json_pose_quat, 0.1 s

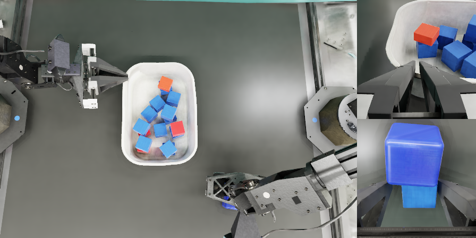R -164 -165 20, 5 -2 -100, 6 100 -2, 44. L 97 118 75, 11 -97 -23, -99 -11 1, 0. Camera -137 -4 677, 21 -3 -98, 1 -100 4
{"right": {"position": [-0.164, -0.165, 0.020], "rotation": [0.025, 0.029, 0.999, -0.010], "gripper": 0.044}, "left": {"position": [0.097, 0.118, 0.075], "rotation": [0.415, 0.587, -0.522, 0.459], "gripper": 0.000}}

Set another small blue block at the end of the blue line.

{"right": {"position": [-0.163, -0.166, 0.077], "rotation": [0.033, 0.028, 0.999, -0.022]}, "left": {"position": [0.094, 0.118, 0.068], "rotation": [0.411, 0.590, -0.531, 0.449]}}
